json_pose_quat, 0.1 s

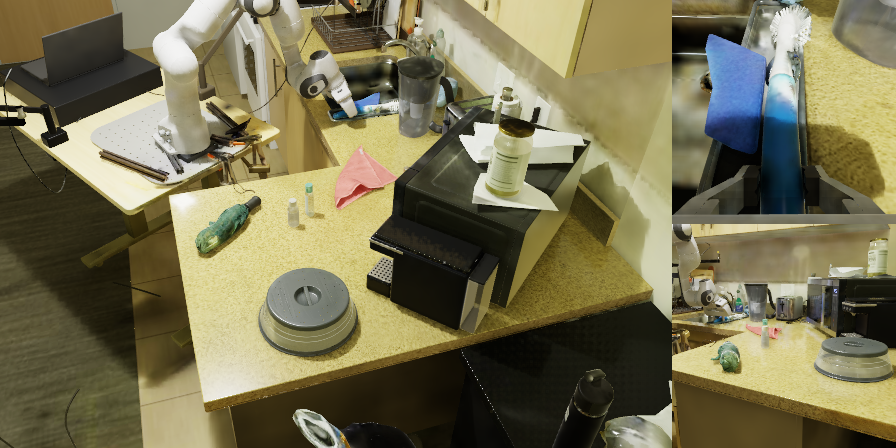R 266 573 28, 21 38 -90, 88 -48 0, 30. Camera 1673 -1083 1240, -51 58 -64, 75 67 0
{"arm": {"position": [0.266, 0.573, 0.028], "rotation": [0.113, -0.839, -0.498, -0.190], "gripper": 0.030}}

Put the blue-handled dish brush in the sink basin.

{"arm": {"position": [0.270, 0.569, 0.070], "rotation": [0.119, -0.845, -0.477, -0.211], "gripper": 0.000}}
